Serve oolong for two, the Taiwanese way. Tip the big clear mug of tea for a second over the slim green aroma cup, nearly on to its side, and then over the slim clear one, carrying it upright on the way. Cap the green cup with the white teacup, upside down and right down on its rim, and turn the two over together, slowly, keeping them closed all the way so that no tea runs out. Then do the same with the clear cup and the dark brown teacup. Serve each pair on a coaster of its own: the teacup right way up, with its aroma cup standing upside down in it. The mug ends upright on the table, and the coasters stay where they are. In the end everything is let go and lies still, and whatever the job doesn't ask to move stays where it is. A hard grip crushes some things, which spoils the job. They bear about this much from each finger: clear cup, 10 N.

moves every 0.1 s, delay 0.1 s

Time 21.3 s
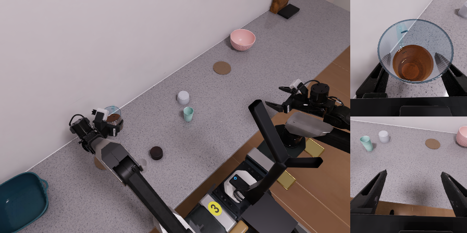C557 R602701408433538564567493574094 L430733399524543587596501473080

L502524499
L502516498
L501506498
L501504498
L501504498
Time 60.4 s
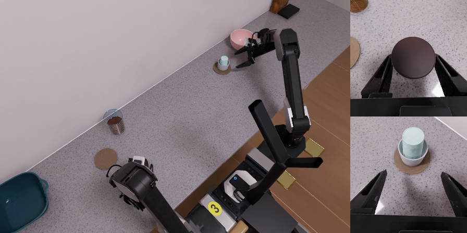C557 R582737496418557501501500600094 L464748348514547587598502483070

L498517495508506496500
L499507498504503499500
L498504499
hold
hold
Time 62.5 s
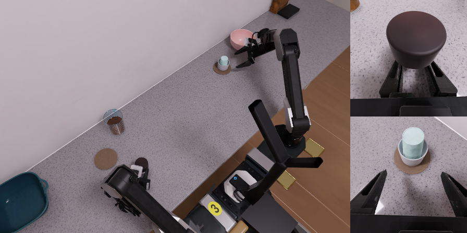C557 R582737496418557501501500600094 L464751348519543588598501479037

L500500500500500500508
hold
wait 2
R495493500501503500500 L500492500
R491487501502506500500 L500484501
R476473493508507501500 L502473517501502501500
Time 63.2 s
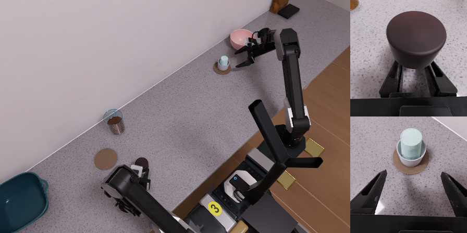C557 R581735497418557505506500600094 L465749347519544588598499479037

R463464486513507501500 L505466533501504501500
R452466467517496503500 L512466551502509502500
R448473455520487505500 L514470560503510502500
R450487448519482506500 L515475560502510502500
R452495444519480506500 L515477556502509501500
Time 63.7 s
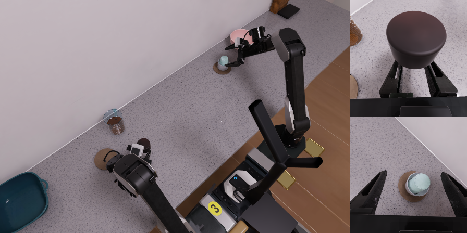C557 R558723481413547513497468595094 L469736371528544585595499469037

R453496444519480506500 L511481542502507501500
R452495444519481507500 L507486529502505501500
R452495445519481508500 L504495514
R452497444519481508500 L503499506
R453498444519482508500 L502500502
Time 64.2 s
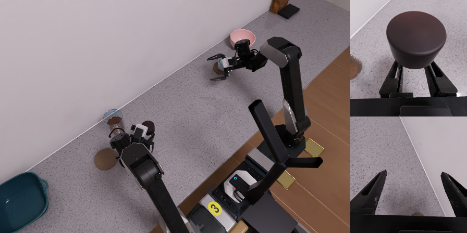C557 R537721458406535499477439575094 L471731380532543584593500464037

R453499444518483509500 L502500501
R453501443517483510500 L502500501
R454503443517482510500 L502500501
R456506442517481511500
R457508441517480512500
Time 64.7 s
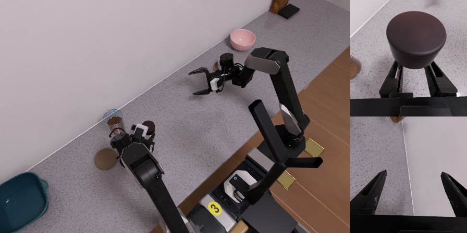C557 R512718429404518477474411537094 L471731381533543584593500464037

R459511440516477513500
R462513438514475514500
R463515439513476515500
R463516438512476516500
R463515443509480513500
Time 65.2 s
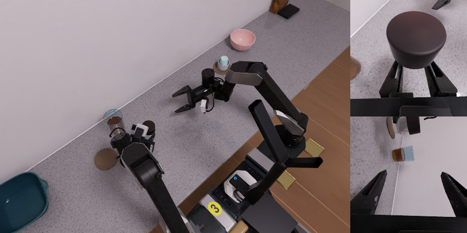C557 R493721400417504444493400504094 L471731381533543584593500464037

R462513448506485511500
R471510462503491506500
R480509475501496501500
R490506489
R496503497
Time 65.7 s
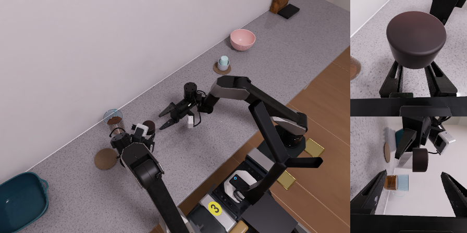C557 R483723386424500434501400500094 L471731381533543584593500464037

R499503500
R500504500
R500504500
R500504500
R500503500
R500502500
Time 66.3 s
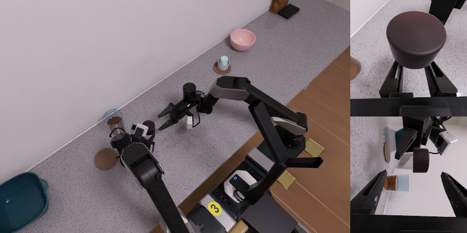C557 R483724386424500435500400500094 L471731381533543584593500464037

hold
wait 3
R496500497
R493500495
R484500488
R477500482
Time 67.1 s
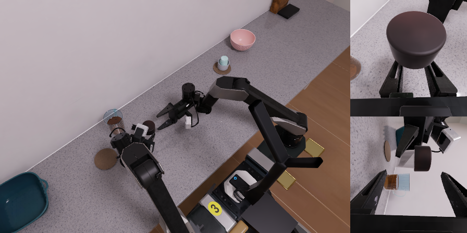C557 R479724386423501436500400499094 L471731381533543584593500464037

R476500476
R477501477
R483501483
R488501488
R494501494
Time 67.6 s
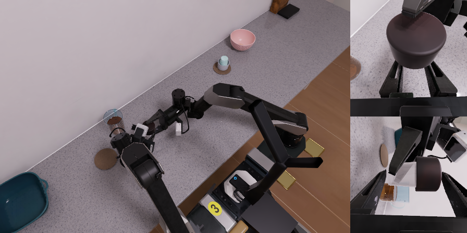C557 R470724377424500435500400500094 L471731381533543584593500464037

R498500498
hold
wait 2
R500500500500500500495
R500500500500500500495
R500500500500500500495
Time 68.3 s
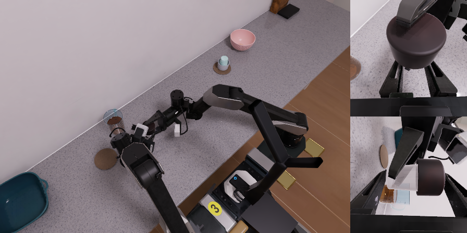C557 R469724377424500435500400500090 L471731381533543584593500464037

R500500500500500500495
R500500500500500500495
R500500500500500500495
R500500500500500500495
R500500500500500500495
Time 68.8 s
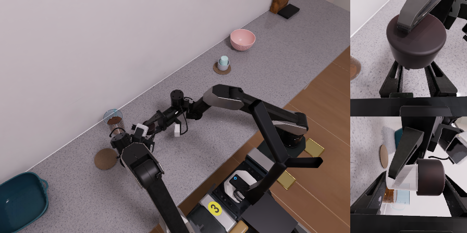C557 R469724377424500435500400500082 L471731381533543584593500464037

R500500500500500500495
R500500500500500500495
R500500500500500500495
R500500500500500500495
R500500500500500500495
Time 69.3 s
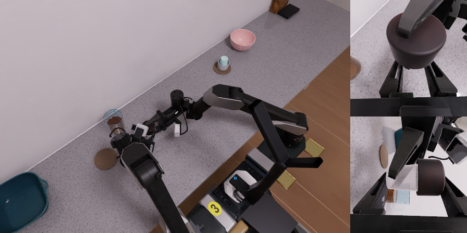C557 R469724377424501435500400500075 L471731381533543584593500464037

hold
hold
hold
R500499500500500500508
hold
hold
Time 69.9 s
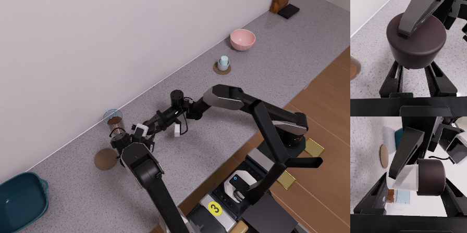C557 R469724377424501435500400500075 L471731381533543584593500464037

hold
L500500500500500500540
L500499500500500500540
L498500495500500500530
L496501490500500500511
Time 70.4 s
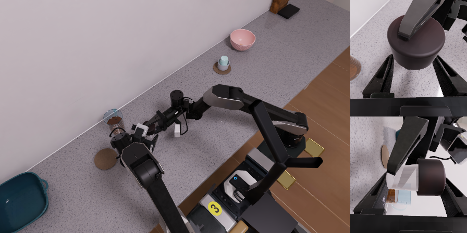C557 R469725377424501435499400500075 L471731380533542584593501463077

L491500478
L485500468
R500499500498500499500 L484499466494498502500
R500500500496500497500 L485497469490498504500
R500500500491500493500 L490493482489499504500
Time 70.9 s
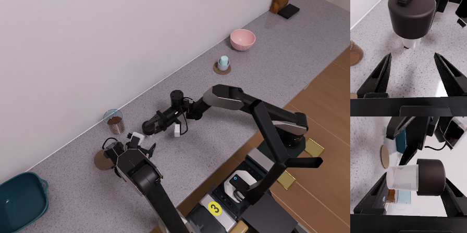C557 R469724377424501435497400502075 L468732367533549581593499462078

R500500499487500489500 L492493492489498505500
R500500500485500487500 L496495498494499503500
R500501500483500485500 L499496500
R500502499482500484500
R500501499482500484500
